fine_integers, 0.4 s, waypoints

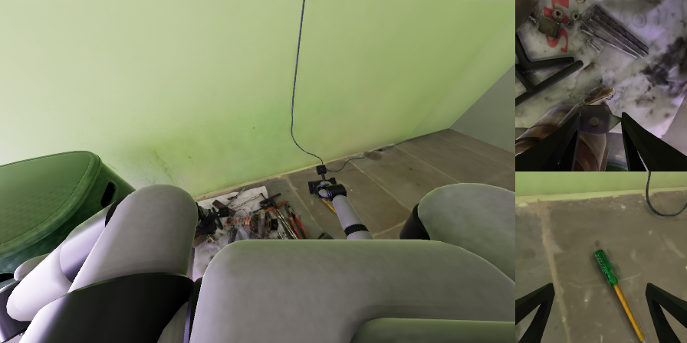R 581 -283 186, 73 -13 -68, 3 -98 22, 89. L 352 282 128, 0 -11 -99, -91 -40 4, 39. Base. Camera 61 61 816, 70 0 -71, 0 -100 0
58068,-28323,18575,27076,1713,11608,8916,35185,28202,12751,25533,-16594,998,3908,0,0,0

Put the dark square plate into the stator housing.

58068,-28321,18575,27076,1713,11608,8915,36279,33369,15304,26640,-14705,121,3379,0,0,2
